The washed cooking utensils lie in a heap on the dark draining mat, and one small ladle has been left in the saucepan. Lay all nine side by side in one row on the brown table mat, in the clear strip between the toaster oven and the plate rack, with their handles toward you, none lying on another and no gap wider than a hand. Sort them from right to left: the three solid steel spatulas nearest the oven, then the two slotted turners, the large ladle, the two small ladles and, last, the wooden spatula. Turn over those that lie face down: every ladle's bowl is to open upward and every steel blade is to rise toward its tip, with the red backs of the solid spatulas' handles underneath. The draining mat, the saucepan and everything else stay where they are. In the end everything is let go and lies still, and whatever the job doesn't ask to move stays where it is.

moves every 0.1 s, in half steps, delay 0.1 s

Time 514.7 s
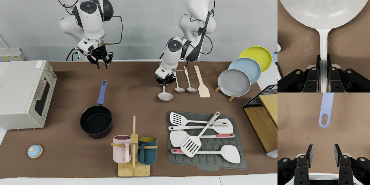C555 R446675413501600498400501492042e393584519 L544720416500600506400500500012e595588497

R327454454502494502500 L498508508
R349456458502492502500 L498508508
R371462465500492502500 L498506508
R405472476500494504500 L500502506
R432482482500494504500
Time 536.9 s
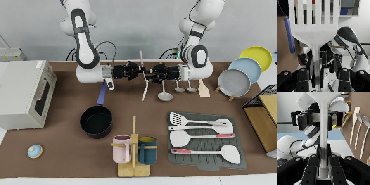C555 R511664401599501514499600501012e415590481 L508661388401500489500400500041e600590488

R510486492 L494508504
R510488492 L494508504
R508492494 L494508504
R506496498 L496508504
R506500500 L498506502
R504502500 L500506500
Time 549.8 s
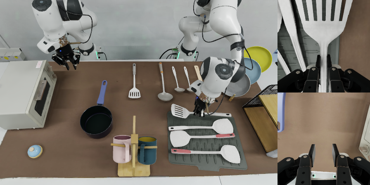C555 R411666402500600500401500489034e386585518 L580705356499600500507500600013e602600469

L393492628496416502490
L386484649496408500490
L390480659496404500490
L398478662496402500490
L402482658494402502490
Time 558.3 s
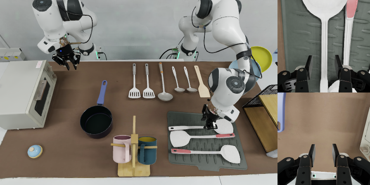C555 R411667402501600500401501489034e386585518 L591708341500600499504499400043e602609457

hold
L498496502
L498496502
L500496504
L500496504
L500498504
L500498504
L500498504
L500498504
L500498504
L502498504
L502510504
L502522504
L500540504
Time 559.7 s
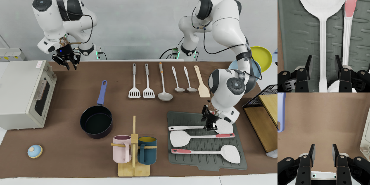C555 R411667402501600500401501489034e386585518 L591708340500600499504499400043e602610456

L500556504
L500558498
L500556494
L500542492
L500532492
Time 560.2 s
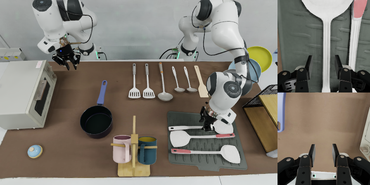C555 R411667402501600500401501489034e386585518 L591715342500600501504501400043e602611455

L500522492
L500516492
L500514492
L500514492
L502512494
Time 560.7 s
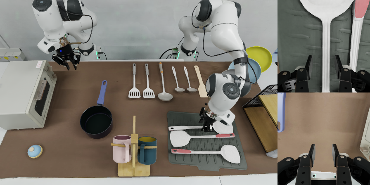C555 R411667402501600500401501489034e386585518 L591717341500600500503500400043e602612455

L502510496
L502506496
hold
hold
L502496498
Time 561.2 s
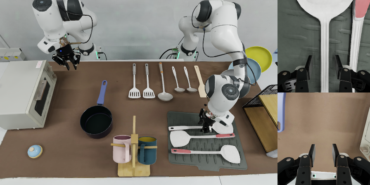C555 R411667402501600500401501489034e386585518 L591719341500600499504499400043e602613454

L502496498
L502496498
L502496498
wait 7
L500500502502500500460
L500500502502500500460
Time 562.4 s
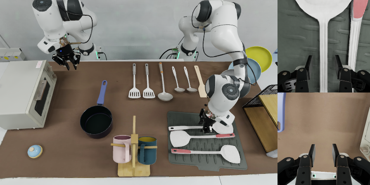C555 R411667402501600500401501489034e386585518 L591718340500600499504499400043e602613454

L502500502502500500460
L500502502502500500473
L500502502500500500483
L500502500500500500483
L500502500500500500483
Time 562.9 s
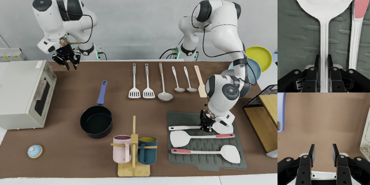C555 R411667402501600500401501489034e386585518 L591718341500600499504499400017e602612454

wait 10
L500496500
L500490500
L502460508
L502430516
L503414532
L503406548
L503428546
L501454542
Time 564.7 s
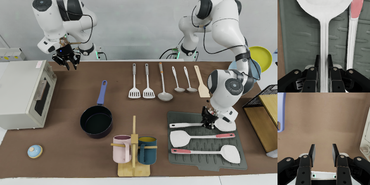C555 R411667402501600500401501489034e386585518 L591709342500600500504500400017e602609457

L501478534
L499490526
L500492520
L500490514
L500488508
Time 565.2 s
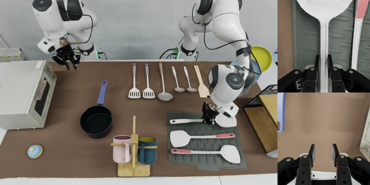C555 R411667402501600500401501489034e386585518 L591707346501600500503500400017e602606461

L498490504
L498494500
hold
L496502496
L496504496
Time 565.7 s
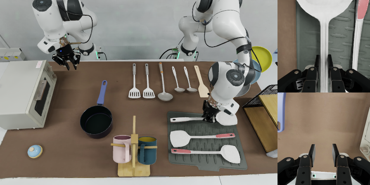C555 R411667402501600500401501489034e386585518 L592705347501600499504499400017e602604463

L498504496
L498504496
L500504496
L500504496
L500502496
L500502496
L484502508500508500490
L468502517502514500490
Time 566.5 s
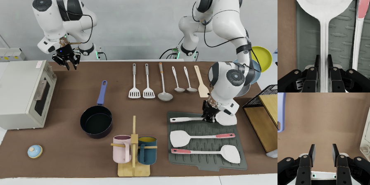C555 R411667402501600500401501489034e386585518 L591705348500600499504499400017e602604463

L423498548502532498490
L384494577502544498490
L355486605502556496490
L347478622502562494490
L353474629500564492490
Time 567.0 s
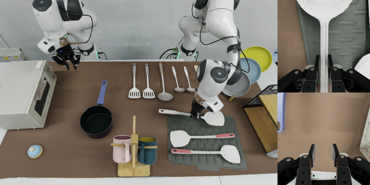C555 R411667402501600500401501489034e386585518 L573706356498600502481501402017e598602466

L361474629498566492490
L369478625498566490490
L371482621498566490490
L371484617496566488490
L371484613496568488490
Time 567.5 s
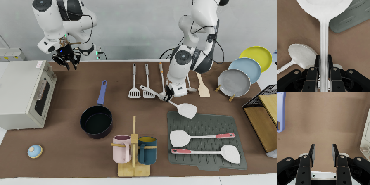C555 R411667402501600500401501489034e386585518 L541704379498600504444503417017e592596477

L371484611496568488490
L371482609496568490490
L371482607496566488490
L373480605496566488490
L372480603496566488490
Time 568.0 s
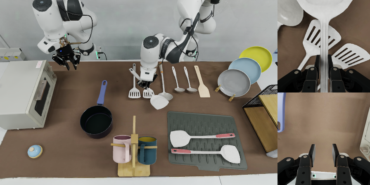C555 R411667402501600500401501489034e386585518 L511702401501600505415503448017e586595482

L366480597496566490490
L366488583496562490490
L366500571498560490490
L381524543498548490490
L395544522498538492490
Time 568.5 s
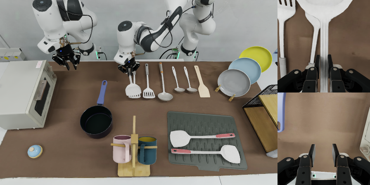C555 R411667402501600500401501489034e386585518 L485700423505600503401505484017e578597483

L418568494498524494490
L437584476498516494490
L455580467496510496490
L465570465496506496490
L475552469494504496490
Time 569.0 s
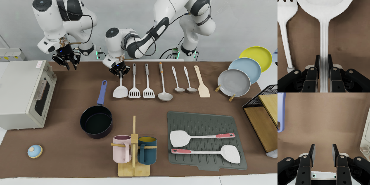C555 R411667402501600500401501489034e386585518 L473713427507600504400507497017e569605476

L481536474492502496490
L485520478490502496490
L488512480490502496490
L490508482490502496490
L490506482492500496490
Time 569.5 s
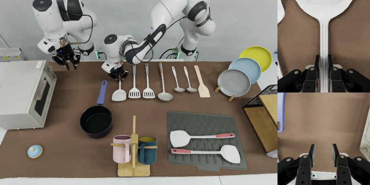C555 R411667402501600500401501489034e386585518 L471719425507600505400507498017e566609472

L492506482492500496490
L492506482492500496490
L492506482492500496490
L492506482492500496490
L492504486494500498490
L496504490
L500504494
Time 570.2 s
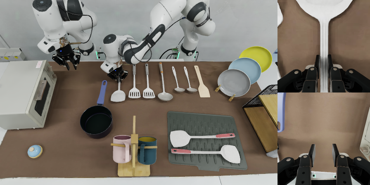C555 R411667402501600500401501489034e386585518 L469720424507600502400507499017e565610472

L502504498
L504504500
L504504500
L504504500
L504504500
L504504500
L504504500
L504504500
L504504500
L504504500500498498526
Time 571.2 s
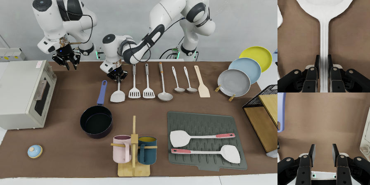C555 R411667402501600500401501489034e386585518 L469720423508600501400508499017e565610472

L504504500500500498526
L504504500500500500526
L500500502500500500518
L494490504
L500500500500500500500
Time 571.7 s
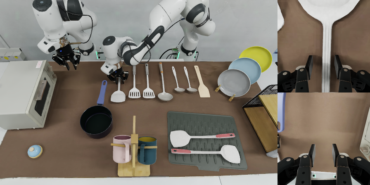C555 R411667402501600500401501489034e386585518 L471722422509600501400510498042e565611471

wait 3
L500480500
L500458500
L514428486500510500500
L529400475500520502500
L567394444502546504500
L604398420504566506500
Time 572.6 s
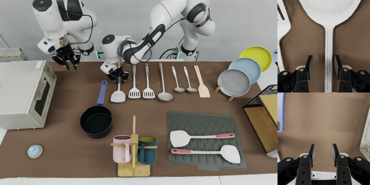C555 R411667402501600500401501489034e386585518 L472717419511599500401511503042e566610471

L634414403506582508500
L650430404506588508500
L652442410508588508500
L644448417508586510500
L638452419508582510500
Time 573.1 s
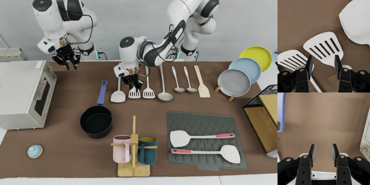C555 R411667402501600500401501489034e386585518 L498706394509600497415510551042e579604470

L632454419506580512500
L630456417506574512500
L628460413506570512500
L624462411506562512500
L618462405504558512500
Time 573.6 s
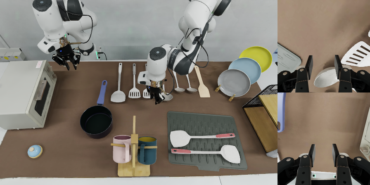C555 R411667402501600500401501489034e386585518 L528702372507600497448506585042e591602467

L614468397504552512500
L613476391506548512500
L611484385508544512500
L611490379508540512500
L607496376506536512500
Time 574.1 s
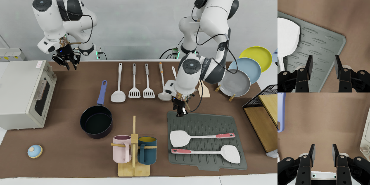C555 R411667402501600500401501489034e386585518 L556699352505600497476504597042e599606461

L605500376504534510500
L591520388502526510500
L578536398502520508500
L552538421500514506500
L529528439498510506500
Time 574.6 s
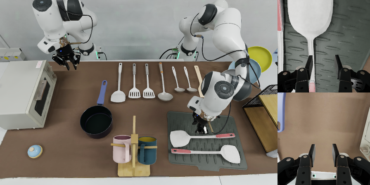C555 R411667402501600500401501489034e386585518 L579706333502600501490500599042e605620448

L507506460498508506500
L497482476498508504500
L492468486496508504500
L488462490496508502500
L488464492496508502500
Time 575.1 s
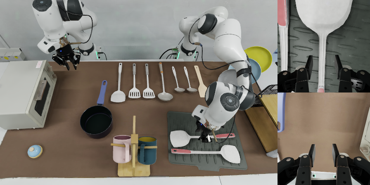C555 R411667402501600500401501489034e386585518 L582713327501600501490499600042e606629443

L488466494496508502500
L490470496498506502500
L494478502
L496486504
L498494506
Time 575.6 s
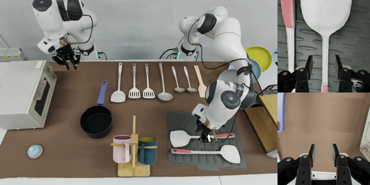C555 R411667402501600500401501489034e386585518 L581709325501600499494501600042e605628443

L498498506
L498502506
L498502506
L498502506
L498502504
L500502504
L500502504
L500502504
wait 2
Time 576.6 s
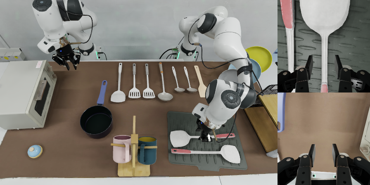C555 R411667402501600500401501489034e386585518 L581709326501600500494500600042e606628443

hold
hold
hold
hold
hold
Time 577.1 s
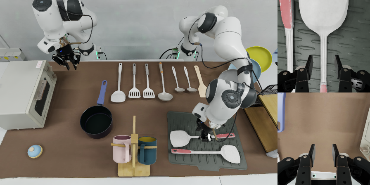C555 R411667402501600500401501489034e386585518 L581708326500600500494500600042e606628443

hold
L500514496
L500526496
L500544496
L500558496500502500500
L502558494
L502554490
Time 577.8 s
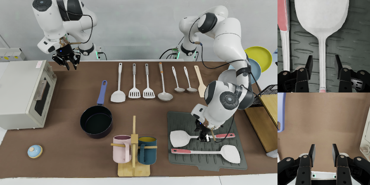C555 R411667402501600500401501489034e386585518 L581713327500600500494500600042e606628443

L504542488
L504530486
L504520486
L504514486
L504512486
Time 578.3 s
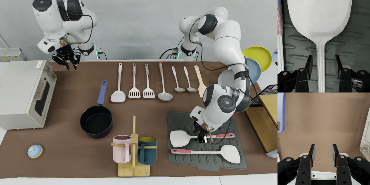C555 R411667402501600500401501489034e386585518 L580718328499600501494499600042e607629442

L504512486
L504512488
L502510488
L500506490
L500500490
L500498492
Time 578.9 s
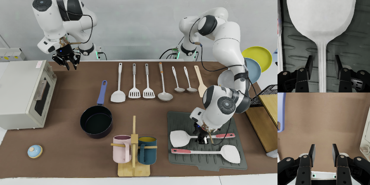C555 R411667402501600500401501489034e386585518 L581720327499600500494500600042e607630442

L502496494
L504498498
L504500500
L504500502
L504500504
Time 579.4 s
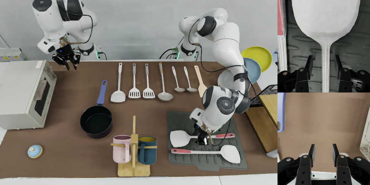C555 R411667402501600500401501489034e386585518 L581719325500600499495501600042e606631442

L502500504
hold
hold
hold
hold
L500498502500500500460
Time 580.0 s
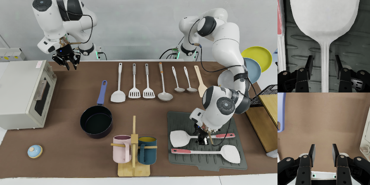C555 R411667402501600500401501489034e386585518 L581720326500600500495500600042e606631441

L500498502500500500460
L500498502500500500460
L500498502500500500474
L500498500500500500485
L500498500500500500485
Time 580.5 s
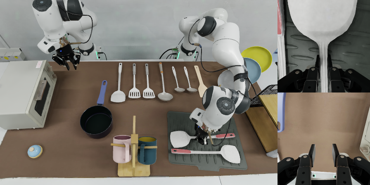C555 R411667402501600500401501489034e386585518 L581720326500600500495500600014e606631442

L500498500500500500485
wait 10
L498494502
L498488502
L500458510
L502428518
L503416534
L505416550
L505444550
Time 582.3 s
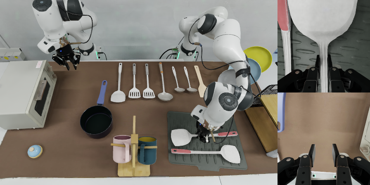C555 R411667402501600500401501489034e386585518 L581711326501600499495501600014e606628443

L505474546
L501496538
L497506528502498506490
L495508522502498506490
L494504518502498506490
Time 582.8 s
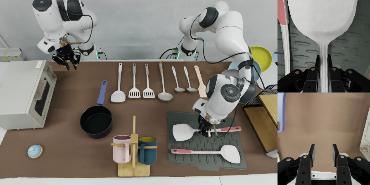C555 R411667402501600500401501489034e386585518 L583705330502600499496501600014e607622447

L496502516
L496500510
L496500506
hold
hold
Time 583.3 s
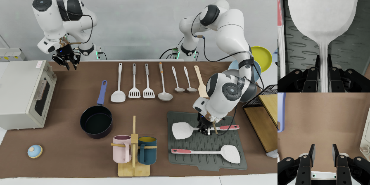C555 R411667402501600500401501489034e386585518 L582706332500600500495500600014e608620448

L500502496
L500502496
L500502496
L500502496
L500502496
L500502496
L500502496
R512500500500500494512 L490496504504494506490
R524500499500500488512 L482490510508490510490
R556498495503500470512 L459474529521476525490
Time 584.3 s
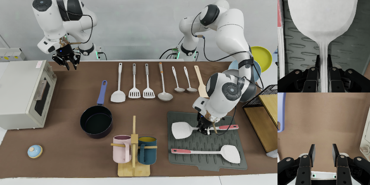C555 R411667402501600500401501489040e386585518 L581706333499600500494499600014e608619449

R586498492505498454500 L441458549531464535490
R606498487505498442500 L423442558541456545490
R614498485507498438500 L415438562545452549490
R618498483508498436500 L410438564547450551490
R620496483506498436500 L408440566549448553490
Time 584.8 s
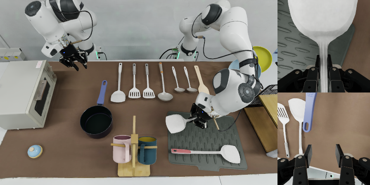C555 R427666402530595504405530490046e385584515 L568697343471594517474475593014e610619449

R620496481506498436500 L408442570551448553490
R618494483506498436500 L408444576551450553490
R618496485506498436500 L410444584553450551490
R616496485506498436500 L412440590553450549490
R614498485506500436500 L414438594551450547490
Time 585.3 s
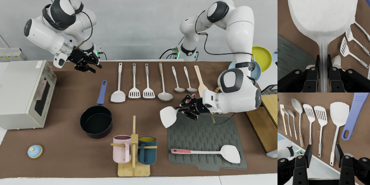C555 R452664399569572510429570492046e388584506 L548683355427563527466433565014e617615453

R614500489508500436500 L416440596551450545490
R612500493508498436500 L416444598551450543490
R612500495508498436500 L418448600553450543490
R610498493508498436500 L418450600553450543490
R608498491507500438500 L420452598553450541490
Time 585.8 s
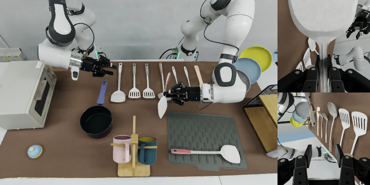C555 R472663397590541513459591495046e395584495 L531671367405527516479408533014e620605464

R606498489507500440500 L418458590547454537490
R606496487505500444500 L416462582541458533490
R606498489503500456500 L423478560528472519490
R608498493503500468500 L429490538514484506490
R604496500500500482500 L456492517504494500490
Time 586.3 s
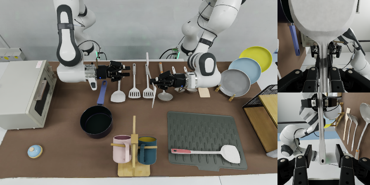C555 R492663397599506514494600500046e410588483 L514663380400500493500400502014e613595477

R598490506498500490500 L476488503
R580486506498500494500 L490488498
R564486502 L492488498
R544490497 L492486498
R530494495500506498500 L492486498
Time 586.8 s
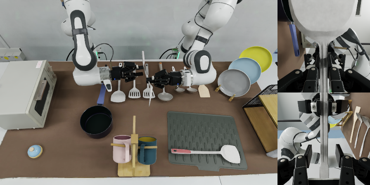C555 R509663399599500517500600500046e417591479 L511664381400501491499400501014e611594479

R518496492500506500500 L492488500
R512498492500506500500 L492488500
R508498492500506500500 L494490500
R508496492500506498500 L496492500
R508496494500506498500 L500494500
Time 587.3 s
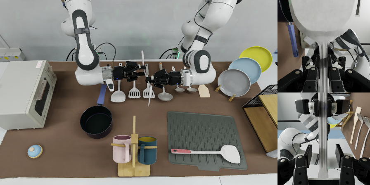C555 R511663399599501517500600500046e418591480 L510663381400501491499400501014e610594479

R508498494500506498500
R506500496
hold
hold
hold
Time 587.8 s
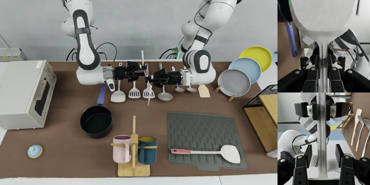C555 R512663398599500515500600500046e418591480 L510662381400500491500400501014e610594479

R496500502
R496500502
R496500502
R496500502
R496500502
R498498502
R500496504
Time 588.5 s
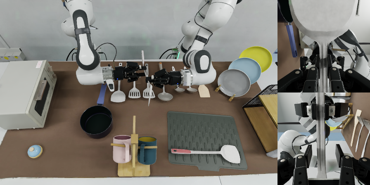C555 R512663398599500514500600500046e418591480 L510662381400500491500400501014e610594479

R500496504
R500496504
R500496502
R498496502
R498496502500500500460
R498496502500500500460
R498496502500500500460
R498496502500500500471
